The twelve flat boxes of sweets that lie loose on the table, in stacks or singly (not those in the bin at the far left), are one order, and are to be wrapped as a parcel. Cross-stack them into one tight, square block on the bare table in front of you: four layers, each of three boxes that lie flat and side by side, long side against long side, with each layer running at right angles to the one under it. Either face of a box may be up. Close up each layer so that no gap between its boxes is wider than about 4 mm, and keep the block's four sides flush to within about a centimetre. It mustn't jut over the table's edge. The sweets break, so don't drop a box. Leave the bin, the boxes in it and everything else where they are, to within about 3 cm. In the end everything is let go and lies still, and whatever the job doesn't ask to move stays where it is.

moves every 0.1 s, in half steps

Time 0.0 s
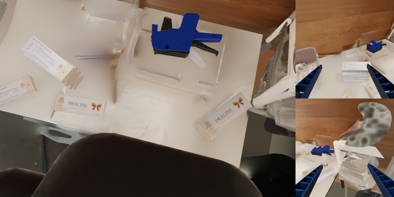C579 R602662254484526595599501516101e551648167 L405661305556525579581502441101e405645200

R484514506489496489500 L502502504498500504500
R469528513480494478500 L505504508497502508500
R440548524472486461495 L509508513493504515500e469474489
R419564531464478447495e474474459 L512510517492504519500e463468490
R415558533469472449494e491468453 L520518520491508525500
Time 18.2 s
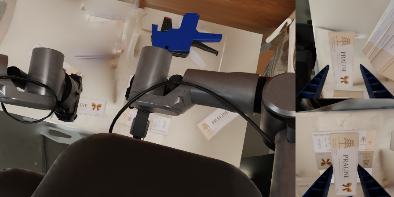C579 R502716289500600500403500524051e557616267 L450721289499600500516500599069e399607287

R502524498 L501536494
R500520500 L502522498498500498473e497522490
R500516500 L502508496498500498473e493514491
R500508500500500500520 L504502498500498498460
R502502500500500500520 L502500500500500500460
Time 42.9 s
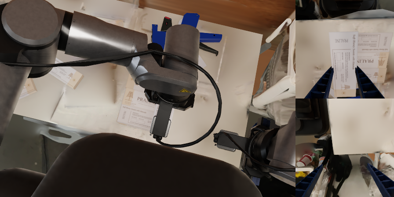C579 R568701254500600500525500597099e608591223 L514703286496599486403500524045e457609295

hold
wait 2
L500510502500500500509
L500524504
L500528502
L498524498
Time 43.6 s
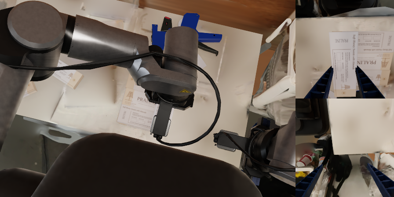C579 R568701254500600500525500597099e608591223 L514707286496599487403500524046e457611294

L500518498
L500516498
L500508500500502500524
L498502500500502500524e504488502
L498492500500500500514e502482504
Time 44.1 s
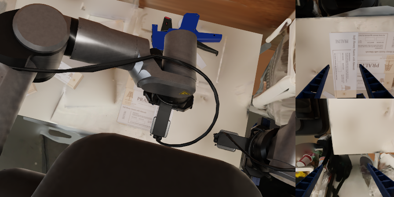C579 R568701254500600500525500597099e608591223 L514709286497599486403500525068e458611294

L498482502
L488464505500494500500
L477450510502490502500
L440448526504476504500
L409450536504462504500
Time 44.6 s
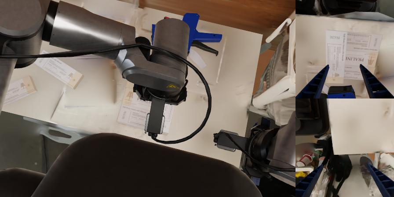C579 R568701254500600500525500597099e608591223 L506699289497599488401498510069e449603298

L390464546506456503500
L388474544506454503500
L384488542506452503500
L382496542506452503500
L382504542504452504500
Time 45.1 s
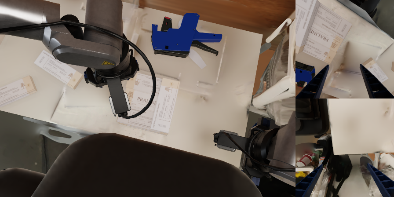C579 R568701254500600500525500597099e608591223 L476694301498600493406496467069e421595298

L382510542504452504500
L382518540506452501500
L382524540506450501500e409508459
L383536538504452502500e423518458
L387546538504452502500
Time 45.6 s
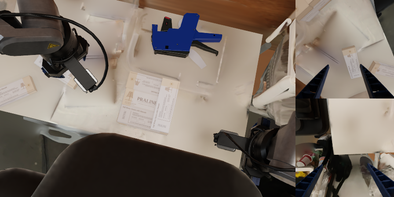C579 R568701254500600500525500597099e608591223 L447700312500600498429498429069e400596290

L399566533504458500500
L411584529502464500500
L441574512500478502500
L476556500500492502500
L496530498e502528496
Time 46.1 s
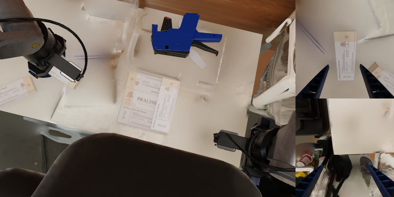C579 R568701254500600500525500597099e608591223 L432716318500600500446500416069e396602286

L496510496e497516494
hold
hold
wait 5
L500518500
L498536500
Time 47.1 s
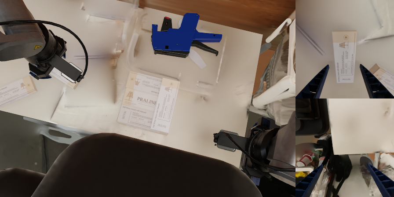C579 R568701254500600500525500597099e608591223 L432719318500600500446500416069e396605286

L498542498
L498538498
L500522498500500500473
L498508500500500500473
L498502502500500500460
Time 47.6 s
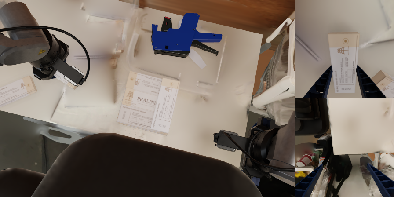C579 R568701254500600500525500597099e608591223 L432725317500600500446500416049e398609286

L498500500500500500460
L506474497500504500460
L512446495500508500460
L547422487500524500460
L580412474502540500490
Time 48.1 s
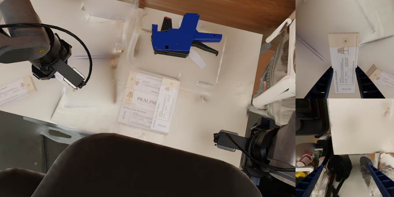C579 R568701254500600500525500597099e608591223 L438714314499600499436498424046e398604287

L607426465502554498490e520488516
L610442460502560498490e536506520
L624460453500562496490
L624468453500564498490
L626476453500564500490
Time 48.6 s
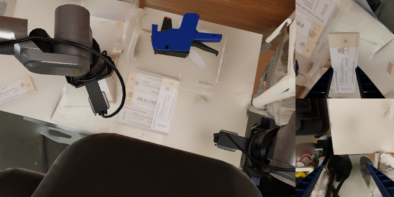C579 R568701254500600500525500597099e608591223 L468702302500600499405500470046e411604294

L624482451500564500490
L624490451502564500490
L622496451502564500490
L591502464500548500490
L558506478500528500490
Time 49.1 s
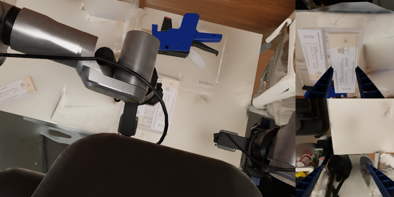C579 R568701254500600500525500597099e608591223 L495700291500600500402500519046e435608298

L523506492500512500490
L508500497
Le506490501
Le504490502
L498500504
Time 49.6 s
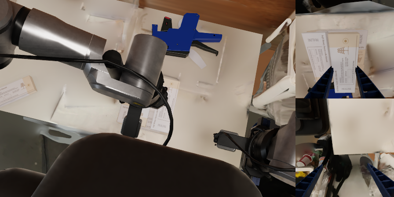C579 R568701254500600500525500597099e608591223 L498701290500600500403500525046e439608298

hold
hold
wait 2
L500514500500500500508
L502530498
L501536494
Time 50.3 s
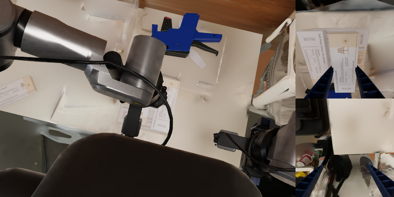C579 R568701254500600500525500597099e608591223 L498705290500600500403500524046e439609298

L501532494
L500524496e512502499
L500518496e510498501
L500506500502502502514
L502502498500500500513
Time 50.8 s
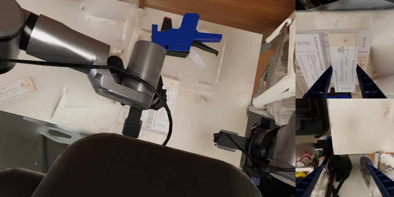C579 R568701254500600500525500597099e608591223 L498709290500600500403500524054e439610297

L502498500497500486509
L500494500493500473500
L496492502491500467500
L498492498491500467500
L508496495494500477500
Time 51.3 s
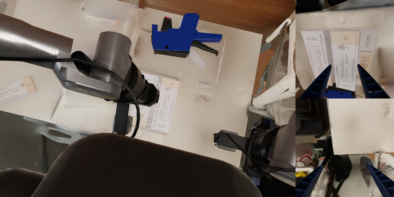C579 R568701254500600500525500597099e608591223 L499707290524597494406525523059e425610297

L519498490497500488500
L523498492
L521500492
L510492495
L502482498500500502500
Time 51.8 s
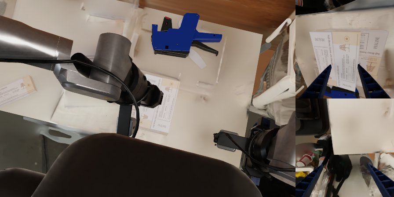C579 R568701254500600500525500597099e608591223 L502706289527596493407528523059e423611296

L474482503502506504511
L448486505504514504511
L406492508507522505506e426482484
L382496508509526507500e407478473
L370502509507526509500
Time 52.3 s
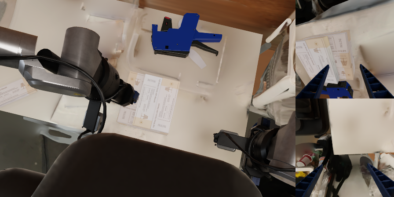C579 R568701254500600500525500597099e608591223 L482703292522597495412522541069e409604293

L374502507507528507500
L374502507507526507500
L376504505507526509500
L380506506505524510500e432474449
L382508506505524508500e438476446
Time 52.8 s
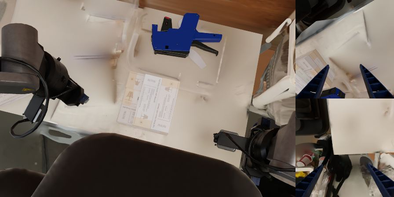C579 R568701254500600500525500597099e608591223 L450704295514599497425512565069e390594282

L384510506505524508500
L386512506503524508500
L388514506503522508500
L388514508503520510500
L390518505503522510500
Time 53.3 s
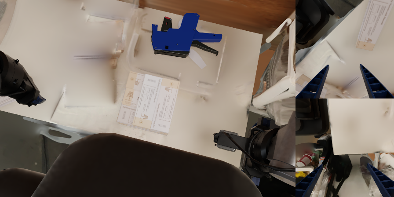C579 R568701254500600500525500597099e608591223 L421707297506600499442504582069e380588272

L392520507503522508500e478494466
L392530503501522508500e481504474
L394538505501520508500
L426540502501512506500
L458540498500506504500
